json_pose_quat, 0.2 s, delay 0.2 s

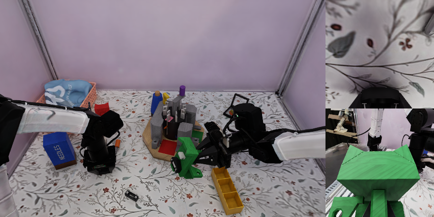R 196 -62 185, -30 94 -13, 95 30 -1, 14. L 261 229 16, 1 -1 -100, 22 -98 1, 44. Camera -171 12 679, 76 2 -65, 2 -100 0
{"right": {"position": [0.196, -0.062, 0.185], "rotation": [0.533, -0.447, -0.605, -0.387], "gripper": 0.014}, "left": {"position": [0.261, 0.229, 0.016], "rotation": [0.004, 0.994, 0.109, 0.002], "gripper": 0.044}}

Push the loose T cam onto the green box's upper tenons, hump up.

{"right": {"gripper": 0.000}, "left": {"position": [0.271, 0.145, 0.092], "rotation": [0.149, 0.970, -0.118, 0.154], "gripper": 0.000}}
